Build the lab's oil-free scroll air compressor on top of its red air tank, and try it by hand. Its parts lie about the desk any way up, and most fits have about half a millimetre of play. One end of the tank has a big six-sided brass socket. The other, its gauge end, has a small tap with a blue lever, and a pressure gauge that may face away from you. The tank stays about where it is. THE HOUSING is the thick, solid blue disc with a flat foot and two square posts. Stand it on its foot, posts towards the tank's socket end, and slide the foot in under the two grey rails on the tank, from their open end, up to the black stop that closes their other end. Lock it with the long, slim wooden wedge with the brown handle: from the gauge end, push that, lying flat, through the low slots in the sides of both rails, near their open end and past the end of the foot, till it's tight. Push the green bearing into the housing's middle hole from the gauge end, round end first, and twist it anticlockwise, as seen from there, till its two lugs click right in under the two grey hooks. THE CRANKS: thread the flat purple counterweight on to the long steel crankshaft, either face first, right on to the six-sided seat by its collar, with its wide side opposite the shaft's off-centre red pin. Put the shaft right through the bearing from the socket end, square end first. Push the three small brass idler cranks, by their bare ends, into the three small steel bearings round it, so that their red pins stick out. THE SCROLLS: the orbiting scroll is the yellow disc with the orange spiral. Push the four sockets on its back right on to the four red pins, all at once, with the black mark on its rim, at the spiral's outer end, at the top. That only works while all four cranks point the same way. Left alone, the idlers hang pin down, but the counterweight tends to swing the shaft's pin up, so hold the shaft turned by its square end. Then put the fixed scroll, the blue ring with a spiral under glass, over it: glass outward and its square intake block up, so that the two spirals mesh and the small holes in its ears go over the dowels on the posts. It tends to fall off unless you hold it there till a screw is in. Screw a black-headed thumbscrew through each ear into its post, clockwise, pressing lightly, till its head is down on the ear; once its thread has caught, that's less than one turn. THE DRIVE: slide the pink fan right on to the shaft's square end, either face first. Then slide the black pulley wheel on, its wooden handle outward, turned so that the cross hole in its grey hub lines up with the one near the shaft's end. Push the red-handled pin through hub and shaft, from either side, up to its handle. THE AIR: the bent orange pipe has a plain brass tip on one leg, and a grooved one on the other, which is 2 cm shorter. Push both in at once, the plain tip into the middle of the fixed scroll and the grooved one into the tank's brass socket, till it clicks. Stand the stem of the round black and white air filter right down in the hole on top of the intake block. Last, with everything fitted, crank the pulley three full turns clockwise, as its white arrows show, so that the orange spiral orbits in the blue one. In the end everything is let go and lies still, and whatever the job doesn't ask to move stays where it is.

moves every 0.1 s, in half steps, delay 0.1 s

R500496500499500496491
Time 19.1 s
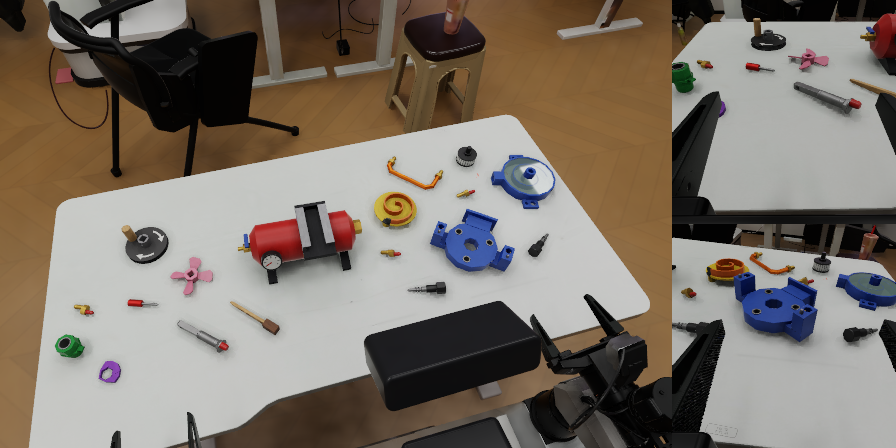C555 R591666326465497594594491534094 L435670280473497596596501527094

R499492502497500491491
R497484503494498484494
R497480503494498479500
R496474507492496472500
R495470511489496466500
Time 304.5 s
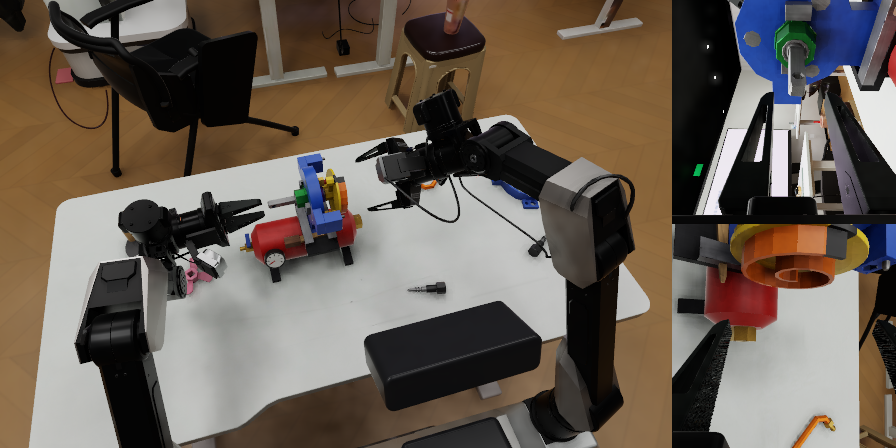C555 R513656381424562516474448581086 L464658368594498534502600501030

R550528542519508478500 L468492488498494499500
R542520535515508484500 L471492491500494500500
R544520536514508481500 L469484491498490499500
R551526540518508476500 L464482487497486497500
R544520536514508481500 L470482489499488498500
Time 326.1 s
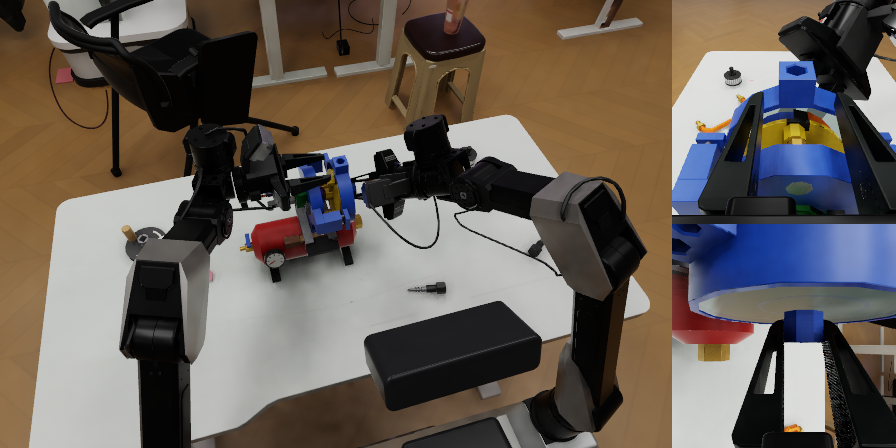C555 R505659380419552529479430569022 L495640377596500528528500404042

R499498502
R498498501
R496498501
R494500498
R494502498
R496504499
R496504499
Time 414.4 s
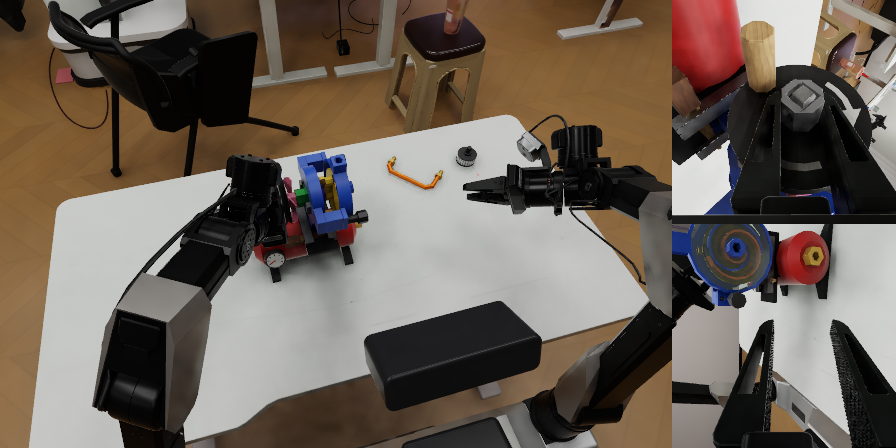C555 R557655376411538525543589517034 L472659372504568573479429567023

L498498499499498502517
hold
hold
hold
hold
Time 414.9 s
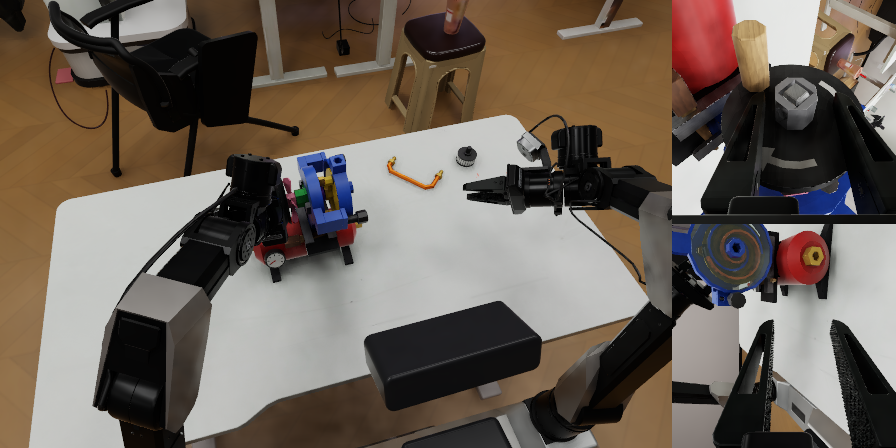C555 R557655376411538525543589517034 L472658372504567574479428566041

L500492487
L498482479
L495464461
L490450449
L463474458495496509500
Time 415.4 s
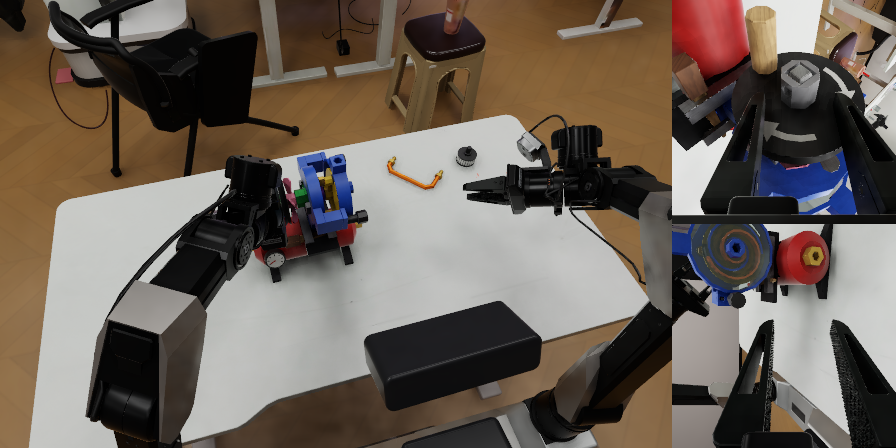C555 R557655376411538525543589517034 L472655368504568573480429567041

L437506473488492519500
L429526485485490521500
L426532489484490520500
L424534488483492522500
L428534491482492520500
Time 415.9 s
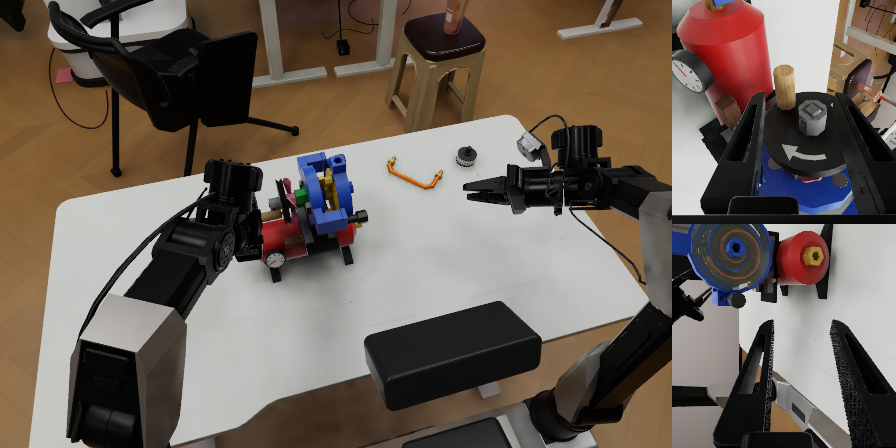C555 R557655376411538525543589517034 L460657361491574566487433573041

L428534489482492520500
L425534486479492521500
L432530484482492520500
L432530484480494519500
L429532479478496518500
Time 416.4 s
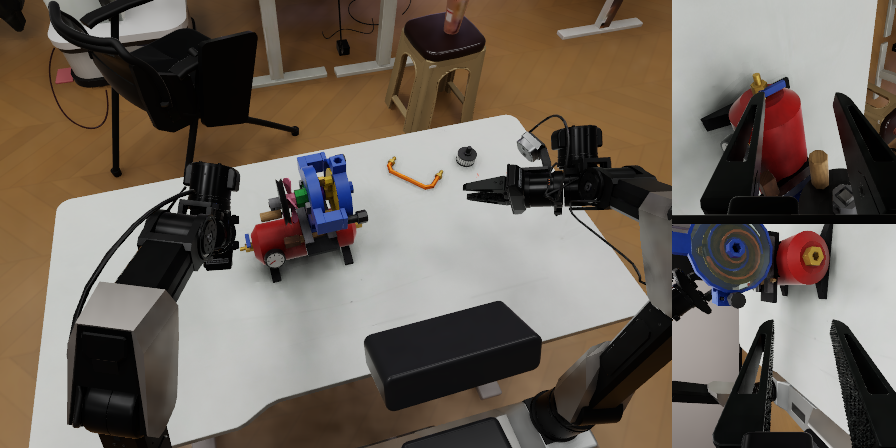C555 R557655376411538525543589517034 L444665357474582552495446584041

L431530479480494517500
L432530476478494517500
L431532471474496517500
L435530472477496514500
L435528472478498512500
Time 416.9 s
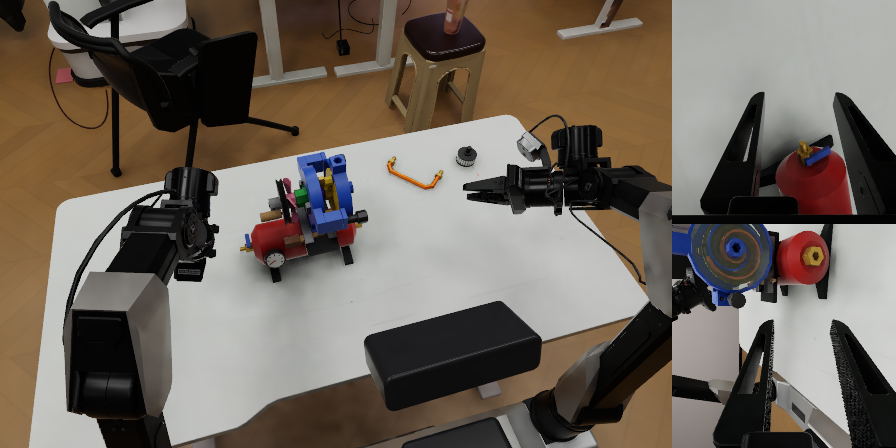C555 R557655376411538525543589517034 L429673352462586535500462592041

L433528465473498515500
L439526467475496513500
L443528468476498512500
L439528465474500511500
L442526464476498510500
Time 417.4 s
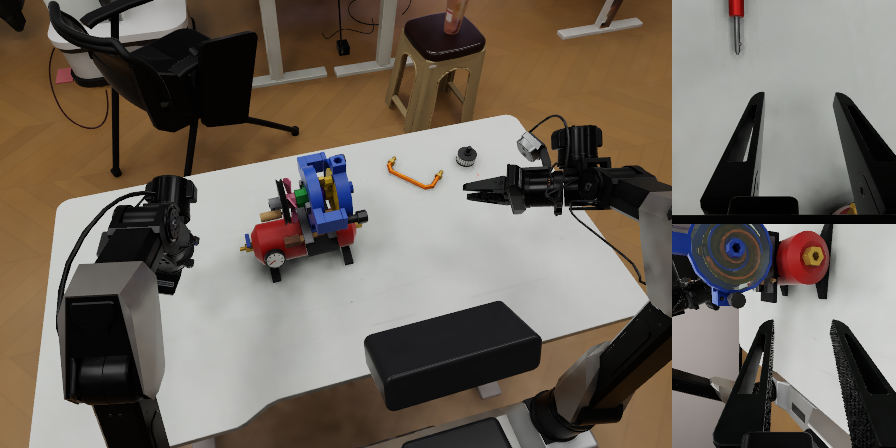C555 R557655376411538525543589517034 L418678345454587520504480598041

L448526470479498506500
L457522475484500506500
L463522478486498504500
L470520481489498503500
L477512487491500502500
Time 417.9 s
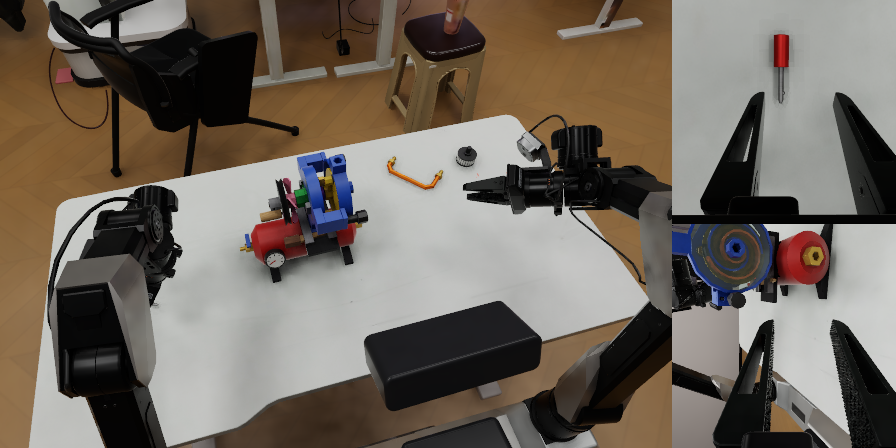C555 R557655376411538525543589517034 L408684339450586507505495600041

L481512492
L485512495
L485514495
L485516495
L484516497
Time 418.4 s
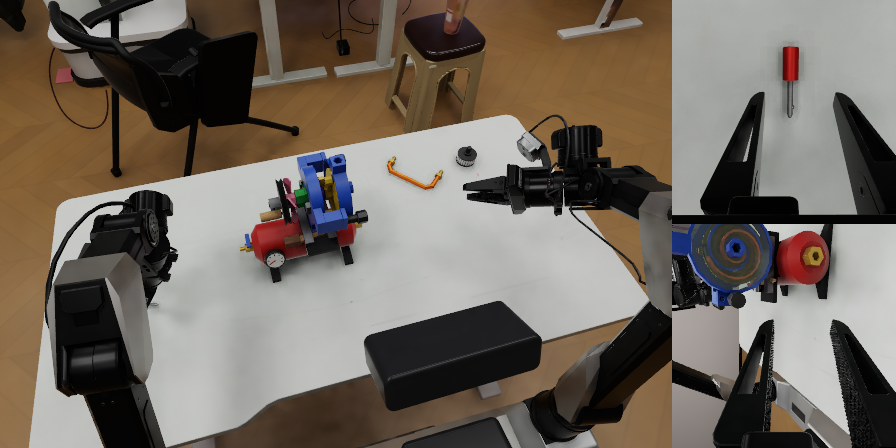C555 R557655376411538525543589517034 L406687339450586506506497600041

L484514497
L487508496
L489504495
L493500496
L492500498
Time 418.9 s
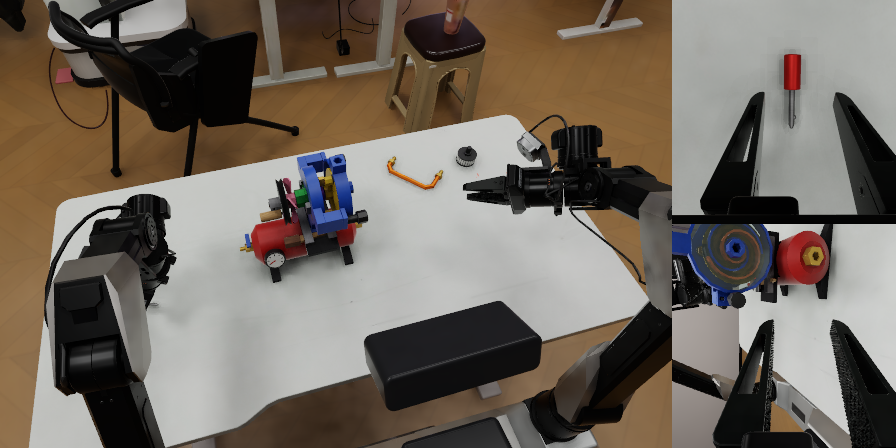C555 R557655376411538525543589517034 L405689339450586505505497600041

L492500498
L493500496
L494500498
hold
hold
hold
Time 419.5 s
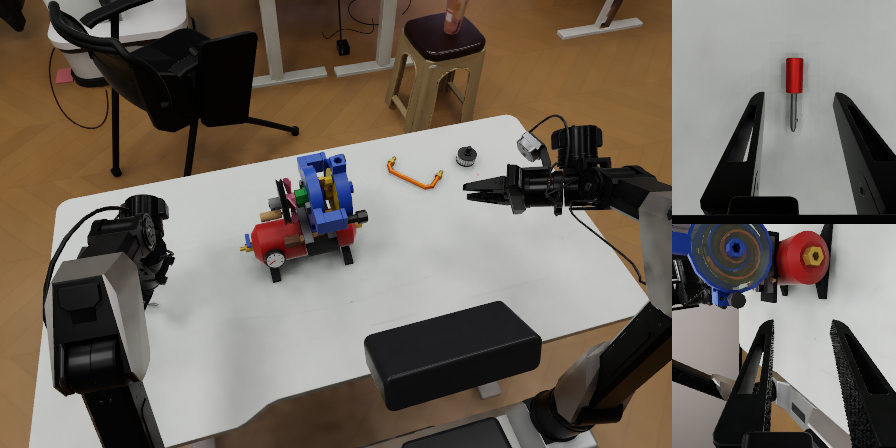C555 R557655376411538525543589517034 L404689338450586505505497600041

hold
L491516502499500502490
L483528501498500501490
L482534497496498501494
L484530497
L490520499
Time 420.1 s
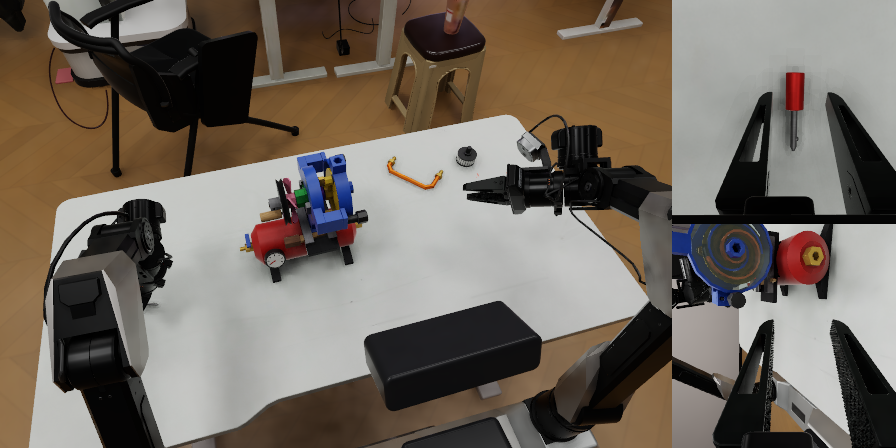C555 R557655376411538525543589517034 L401693339449586504505498600031

L492514500
L492514500
L492514500498500501500
L492516498
L494516498
